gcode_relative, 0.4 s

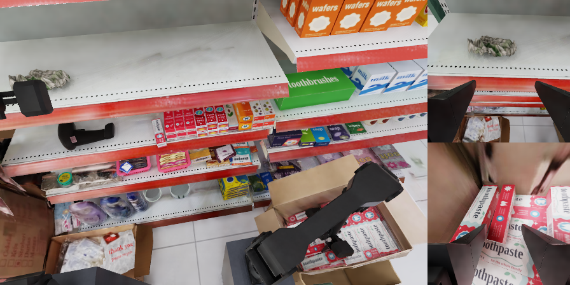R 65 -518 -277, -36 26 -90, 93 10 -34, 51. L 354 231 289, 78 0 -63, 0 -100 1, 86. Camera -57 -113 619, 58 -9 -81, -17 -99 -1

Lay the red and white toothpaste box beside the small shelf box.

T1 G91 G1 X-0.4 Y-2.4 Z-4.9 A0.0 B0.0 C0.0 S52.0
T2 G91 G1 X0.0 Y0.0 Z0.0 A0.0 B0.0 C0.0 S86.0
